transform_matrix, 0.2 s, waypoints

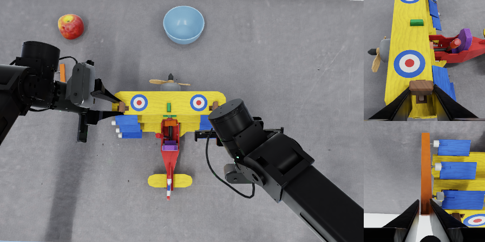R 353 -118 155, 57 0 -82, -2 100 -2, 12. L 384 136 160, 9 -75 -65, -98 3 -18, 23. Camera 145 -8 766, 32 0 -95, 1 -100 0
right matrix: -0.824 -0.024 0.566 0.353 -0.030 1.000 -0.001 -0.118 -0.566 -0.017 -0.824 0.155; gripper: 0.012
left matrix: -0.156 -0.984 0.091 0.384 -0.656 0.034 -0.754 0.136 0.738 -0.177 -0.651 0.160; gripper: 0.023

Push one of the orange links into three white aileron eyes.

right matrix: -0.825 -0.027 0.564 0.353 -0.030 1.000 0.004 -0.110 -0.564 -0.014 -0.825 0.155; gripper: 0.000
left matrix: -0.155 -0.984 0.093 0.384 -0.657 0.032 -0.754 0.136 0.738 -0.178 -0.651 0.160; gripper: 0.012
